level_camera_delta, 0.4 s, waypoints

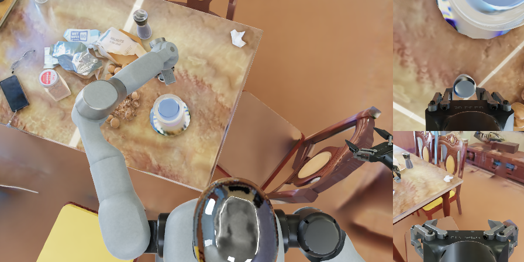R 521 1037 325, -31 58 76, 92 -1 39, 102. L -150 1301 672, -10 96 25, -93 0 -37, 44. Camera 1337, 0 95 31, 100 0 0

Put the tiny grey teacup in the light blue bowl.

L499479499499499500456
